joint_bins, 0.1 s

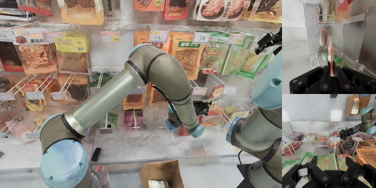R joints 44 -127 111 -95 -72 -42, 368 -432 831, 45 0 -89, -1 100 0, 88. L joints 27 -31 89 -74 96 -181, 483 -340 455, 35 -90 26, 93 36 0, 8. Camera -255 203 1042, 82 -10 -57, -8 -99 6

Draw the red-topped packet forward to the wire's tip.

128 128 128 128 128 128 255 128 128 129 127 131 127 0
